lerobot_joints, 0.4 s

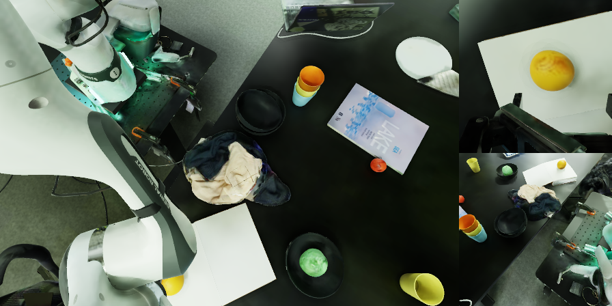R joints -26 30 -11 -108 7 138 -82, 511 -379 171, 0 0 -100, -66 75 0, 89. Camera 577 -191 835, -16 25 -95, 84 54 0
{"j1.pos": -25.9, "j2.pos": 30.0, "j3.pos": -10.9, "j4.pos": -108.0, "j5.pos": 6.6, "j6.pos": 138.5, "j7.pos": -82.3, "grip.pos": 100}

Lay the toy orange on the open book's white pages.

{"done": true}
